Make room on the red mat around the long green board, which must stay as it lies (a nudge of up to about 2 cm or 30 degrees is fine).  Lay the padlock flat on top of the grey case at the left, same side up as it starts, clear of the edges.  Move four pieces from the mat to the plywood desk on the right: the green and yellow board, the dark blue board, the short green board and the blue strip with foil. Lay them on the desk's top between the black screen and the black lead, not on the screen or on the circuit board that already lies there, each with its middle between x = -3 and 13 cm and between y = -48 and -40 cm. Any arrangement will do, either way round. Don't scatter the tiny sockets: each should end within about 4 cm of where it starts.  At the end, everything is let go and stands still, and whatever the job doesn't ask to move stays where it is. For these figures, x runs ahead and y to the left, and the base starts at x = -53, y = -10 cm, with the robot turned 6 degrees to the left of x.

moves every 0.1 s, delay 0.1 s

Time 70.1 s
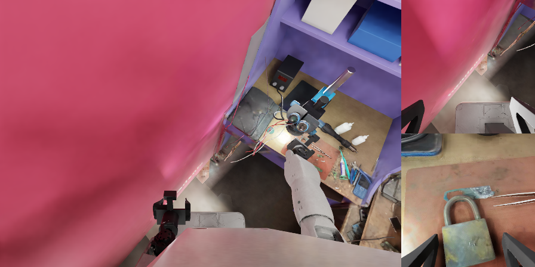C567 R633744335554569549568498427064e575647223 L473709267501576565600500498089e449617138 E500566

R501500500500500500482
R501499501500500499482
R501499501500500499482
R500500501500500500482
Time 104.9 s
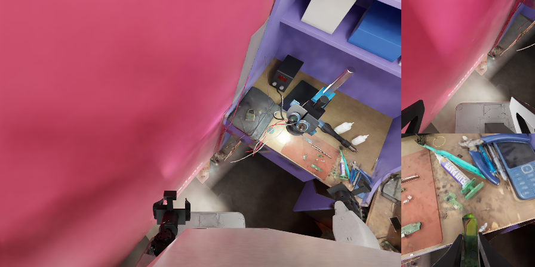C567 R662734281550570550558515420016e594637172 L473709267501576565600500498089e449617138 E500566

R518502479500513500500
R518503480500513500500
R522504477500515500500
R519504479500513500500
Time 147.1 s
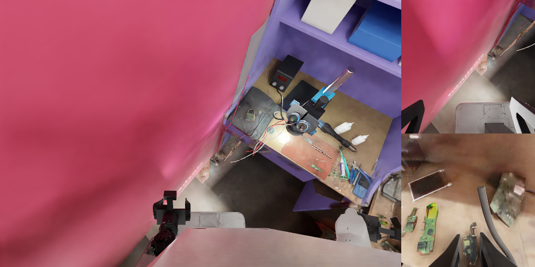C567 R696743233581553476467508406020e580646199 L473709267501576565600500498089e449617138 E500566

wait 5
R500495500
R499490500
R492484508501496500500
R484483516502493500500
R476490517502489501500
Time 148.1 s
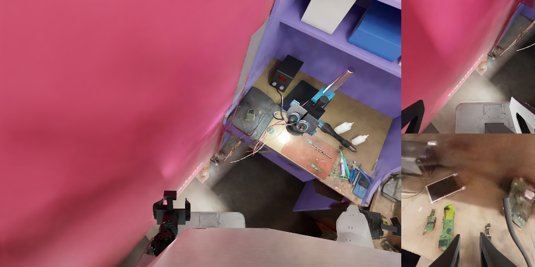C567 R696738239583553481472510405020e578646197 L473709267501576565600500498089e449617138 E500566

R473495520503487502500
R478498515503489502500
R482496517503490501500
R482496524503488501500
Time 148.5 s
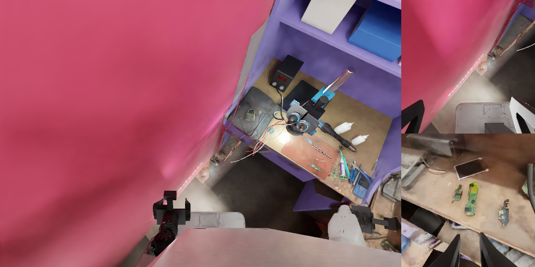C567 R686736247583556496487513402020e572646191 L473709267501576565600500498089e449617138 E500566

R481495530503487502500
R483495530503488502495e505497487
R484496529502489502495e507497488
R485497529502488502493
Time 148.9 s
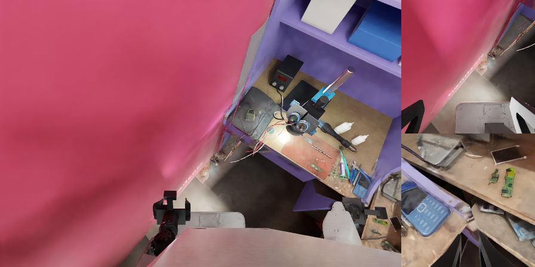C567 R677736260580558513504517402017e571645187 L473709267501576565600500498089e449617138 E500566

R495495518502493501494
R497493521502493500495
R491496528502491501500
R487497535502489502500
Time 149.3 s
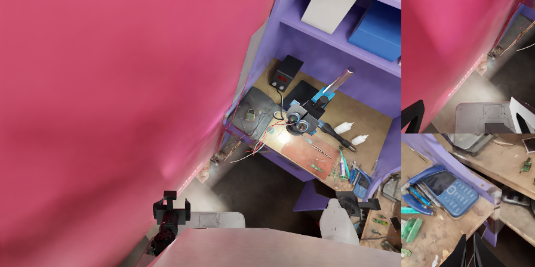C567 R673735269577559525515520403008e572645186 L473709267501576565600500498089e449617138 E500566

R491497524502492502500
R494496523502493501500e511499501
R492496531502491501500
R491496536502489502500
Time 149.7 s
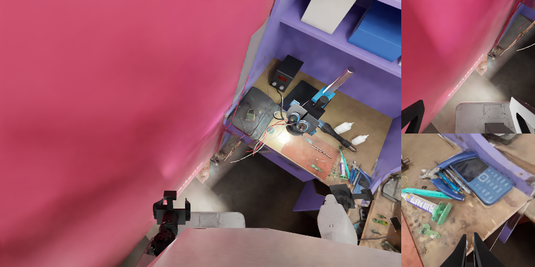C567 R668735280571561535527522406008e574645186 L473709267501576565600500498089e449617138 E500566

R496496525502493501500
R495498525502493502500
R491500529501491502500
R489500535501489503500
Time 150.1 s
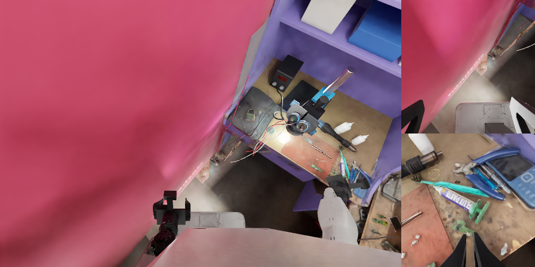C567 R664734292564561546538526411008e578645189 L473709267501576565600500498089e449617138 E500566

R494497528502493502500
R496496528502493501500
R492500530501491502500
R489502535501489503500
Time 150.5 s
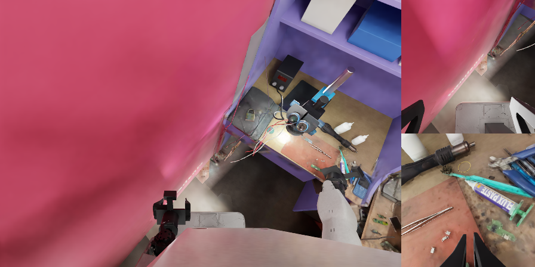C567 R660734304556562555548529417008e581645193 L473709267501576565600500498089e449617138 E500566

R495498526501493502500
R496497528502493501500
R493500531502490502500
R489503535501488503500
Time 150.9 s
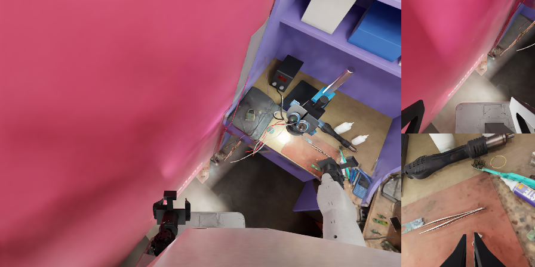C567 R655735315546563562558532425008e585645199 L473709267501576565600500498089e449617138 E500566

R495499526501492502500
R497497527501492502500
R493501530500489503500
R492504530500488503500
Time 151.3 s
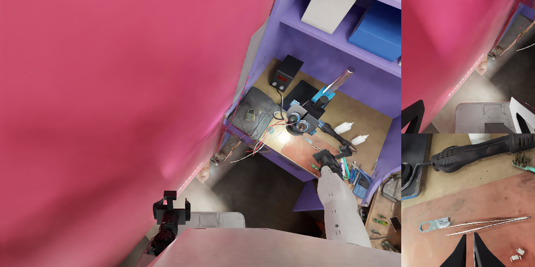C567 R651736327534564569566536434008e590645206 L473709267501576565600500498089e449617138 E500566

R493501531501489502500
R495500528501490502500
R496501522500492502500
R497502517500493502500
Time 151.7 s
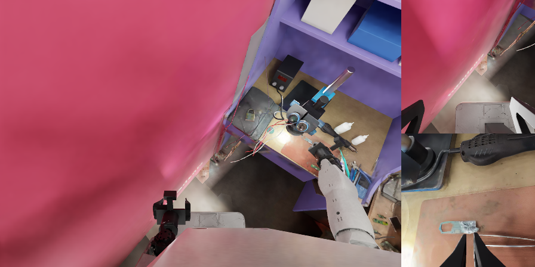C567 R646738338520564574574539446008e595644215 L473709267501576565600500498089e449617138 E500566

R497502513500493501500
R498502511500494501500
R500501508500496501500
R501500507500497501500
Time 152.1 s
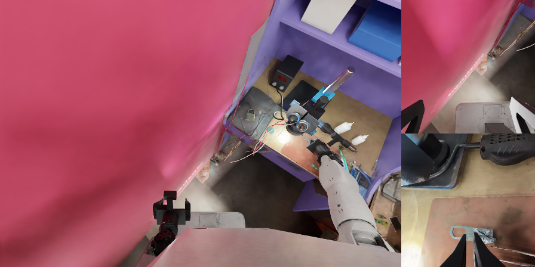C567 R644739342511564576578541453008e598643221 L473709267501576565600500498089e449617138 E500566

R500500507500497500500
R499501507500497500500
R500500506500498501500
R500500505500498501500
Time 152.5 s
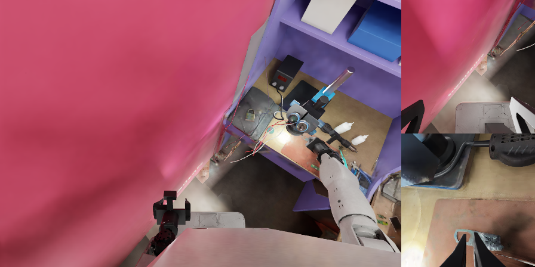C567 R643740345507565576580542457008e599642224 L473709267501576565600500498089e449617138 E500566

R501500505
R502500503
R501499501
hold
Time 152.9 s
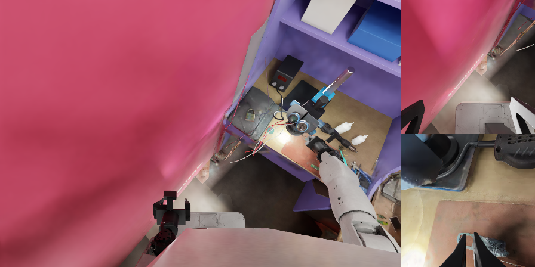C567 R642740346506565576580543458008e599641226 L473709267501576565600500498089e449617138 E500566

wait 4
R501503501
R501506502
R500509502
R500507504
R499503504
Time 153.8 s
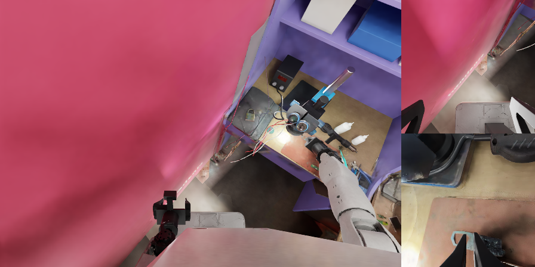C567 R643743346506565576580542457008e599641228 L473709267501576565600500498089e449617138 E500566

R499502503
R499504501
R499505501
R498503502
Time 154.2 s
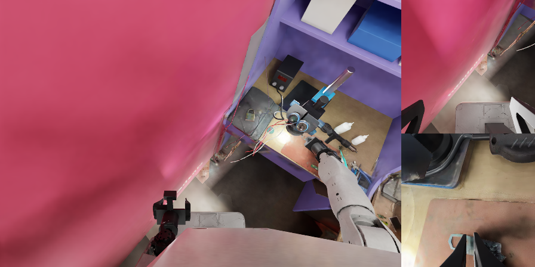C567 R643745346506565576580543458008e599641231 L473709267501576565600500498089e449617138 E500566

R499503502
R498504501
R499504500
R498504500
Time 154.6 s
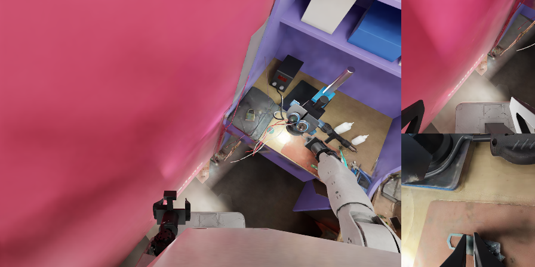C567 R643745347506564577580543458008e599640233 L473709267501576565600500498089e449617138 E500566

R498503499
R499503498
R499503498
R498502499
R498503498
R499503498
R499502498
R498503498
R498503498
R498502499
R499502498
R499502498
R499502499
R496502501
R494502502
R492503501
R491502502
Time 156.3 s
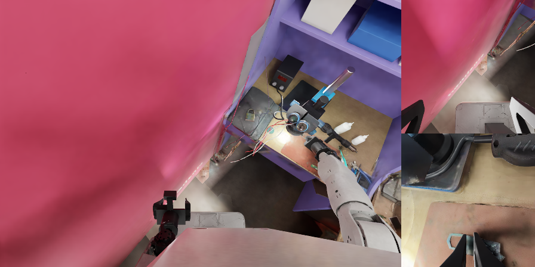C567 R643745348506564577580543458008e599640233 L473709267501576565600500498089e449617138 E500566

R490502499499502500500
R488502497499504500500
R487502496500504501500
R488505491500505501500
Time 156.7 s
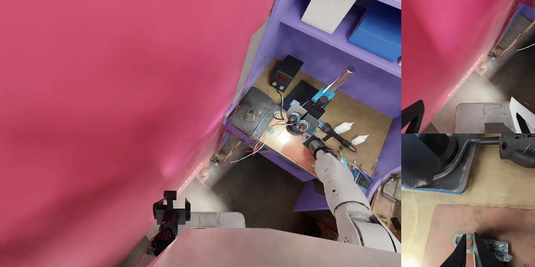C567 R640744350509564576580541456008e597641232 L473709267501576565600500498089e449617138 E500566

R493504490500505500500
R493503491500505500500
R492502492500505501500
R492502492500506501500
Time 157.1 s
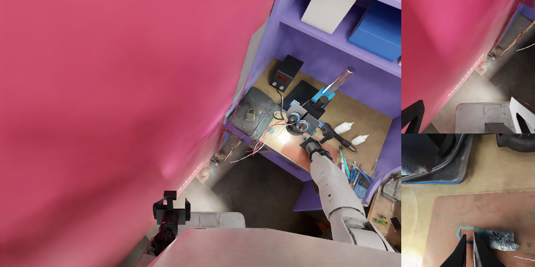C567 R639745347514564575577541451008e594643228 L473709267501576565600500498089e449617138 E500566

R492503491500507501500
R493503490500508501500
R493503490500508501500
R493503490500508501500
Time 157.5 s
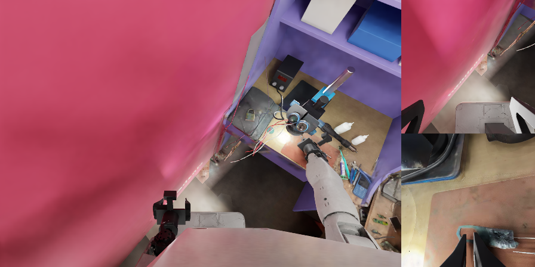C567 R637745344522564573571541443008e589644225 L473709267501576565600500498089e449617138 E500566

R493503490500509501500
R494502490501509501500
R493503490501509501500
R494503490500508501500
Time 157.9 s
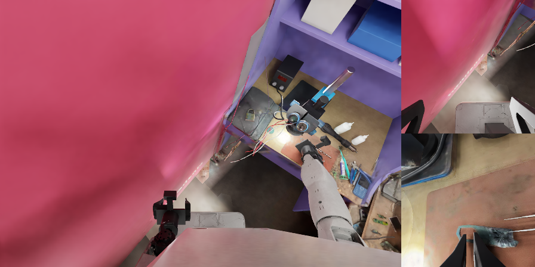C567 R636745341529564571565541436008e585646222 L473709267501576565600500498089e449617138 E500566

R495503489500508501500
R495502488500509501500
R496503486500509501500
R494503487500509501500
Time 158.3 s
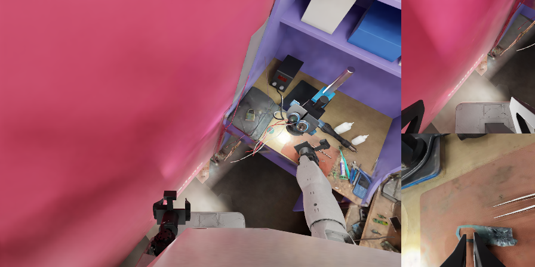C567 R636745338537564567557541429008e580646220 L473709267501576565600500498089e449617138 E500566

R495503487500509501500
R495503487500509501500
R495503488500508501500
R496503489500507501500
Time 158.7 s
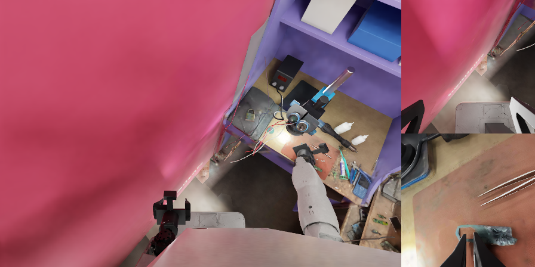C567 R635745334546564562548542422008e575647218 L473709267501576565600500498089e449617138 E500566

R497503492500505501500
R498503493500503501500
R499497495
R499493496
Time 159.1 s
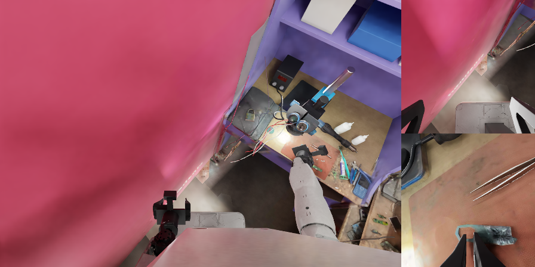C567 R634744332548564560544542421008e573647217 L473709267501576565600500498089e449617138 E500566

R499487497500499500533
R500484498500497500533
R500490498499492498521
R501497497499488497500
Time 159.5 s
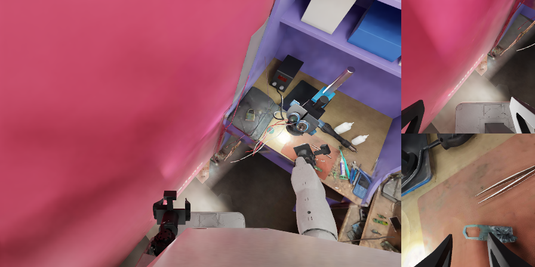C567 R633740332546564561546542422038e573647213 L473709267501576565600500498089e449617138 E500566

R501501496498483496500
R508499495498482496500
R511499494498482495500
R510497496499481495500
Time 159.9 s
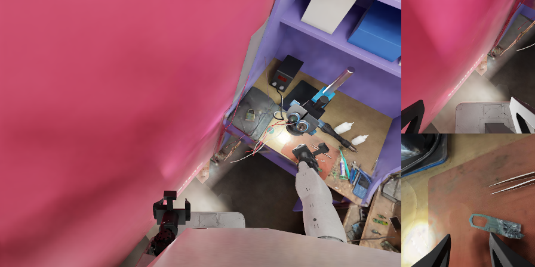C567 R631740331533564569564538434039e580647208 L473709267501576565600500498089e449617138 E500566

R506498498499480495500
R505499497498481495500
R507499497498482495500
R507500496499481495500
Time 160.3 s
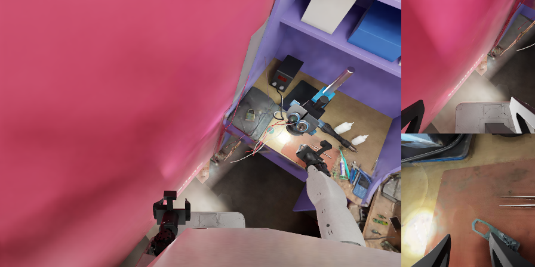C567 R632738332515563576584533457039e593644205 L473709267501576565600500498089e449617138 E500566

R508500496499481495500
R508501496500481495500
R509500498500482495500
R508500499501482495500
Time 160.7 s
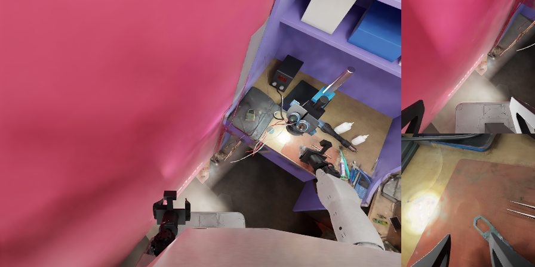C567 R632740330499563577593528478039e602641205 L473709267501576565600500498089e449617138 E500566

R507499500501481495500
R508497504502481495500
R508497504503482496500
R509497504503483496500
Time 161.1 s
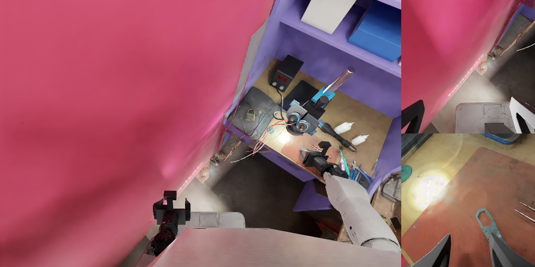C567 R632741329481563576597523505039e611638209 L473709267501576565600500498089e449617138 E500566

R507498502502484496500
R506498502501486496500
R505497504502488497500
R504498504502490498500
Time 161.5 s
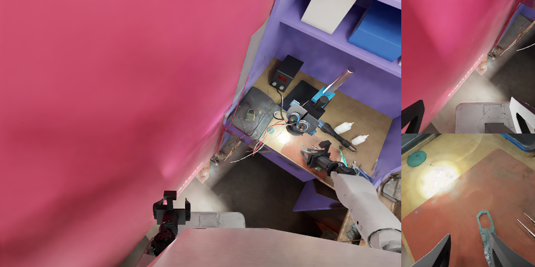C567 R632741328468562571595518527039e616635215 L473709267501576565600500498089e449617138 E500566

R504499503501492498500
R503498503501493498500
R503498502501496499500
R503498502501498499500
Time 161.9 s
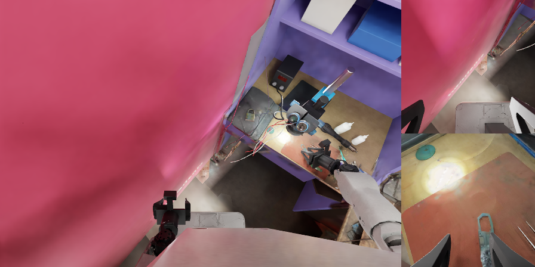C567 R633741329461562568591515538039e618634219 L473709267501576565600500498089e449617138 E500566

hold
hold
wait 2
R501500501499499500500
R503501501498499499500
